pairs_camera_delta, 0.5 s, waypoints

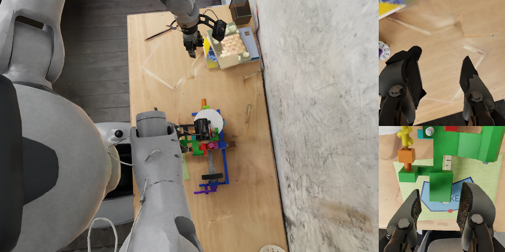R -32 59 806, 25 16 95, 15 97 -20, 42. L 19 -289 879, 16 35 92, -18 93 -33, 38. Camera 949, 0 -19 -98

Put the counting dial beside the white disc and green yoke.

R: position x=+22 y=+72 z=-42 rotation rx=+0.1 ry=-0.9 rz=+0.1 grip=+1 | L: position x=-5 y=-96 z=+58 rotation rx=+8.5 ry=-18.9 rz=-13.7 grip=+1
